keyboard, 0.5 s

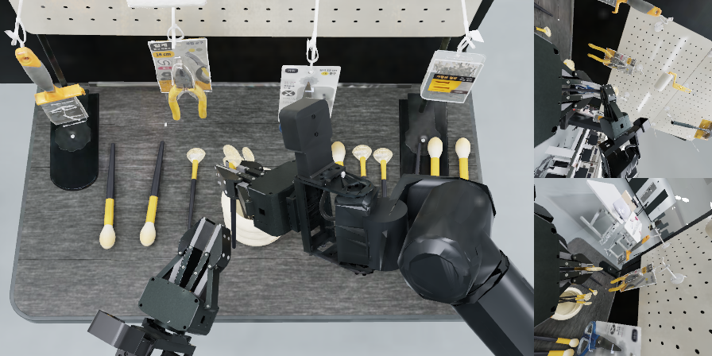R -44 853 365, -68 53 51, 72 36 59, 7. L -69 891 301, 41 -23 88, 83 -30 -46, 18. Camera 1143, 0 92 39, 100 0 0

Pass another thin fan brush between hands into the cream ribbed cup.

R> d14 f3 w21 i14 e6 l3 x7 L> a34 f54 w30 k18 q4 j10
